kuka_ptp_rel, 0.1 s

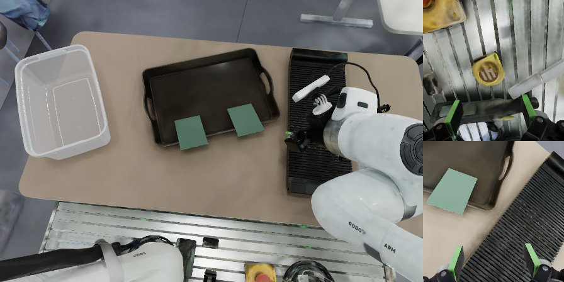R joints 20 -17 4 -157 1 173 -18, 471 -200 132, 50 21 -84, 63 -75 19, 84. L joints -55 -2 -31 -154 0 152 9, 29 2 -31, 0 1 -100, -100 5 0, 83. Camera 149 2 762, 37 4 -93, 11 -99 0

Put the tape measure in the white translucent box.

L: PTP_REL {A1 0.22, A2 1.54, A3 0.28, A4 0.87, A5 1.92, A6 0.42, A7 -1.24}
L: GRIP(83.9)
